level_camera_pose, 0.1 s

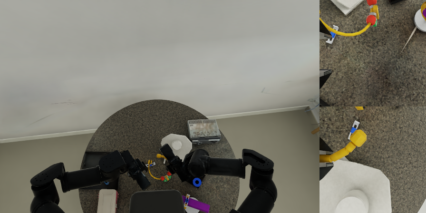R 63 1228 331, -21 88 43, 81 -9 58, 12. L -92 1214 265, 19 98 -4, -80 13 -58, 49. Camera 1388, 1 88 48, 100 -1 0
R516807333479588543581491558012 L477803316519598496420513442049

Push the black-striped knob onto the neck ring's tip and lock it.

R521807332482583552588490546000 L476805317530595492427518434052
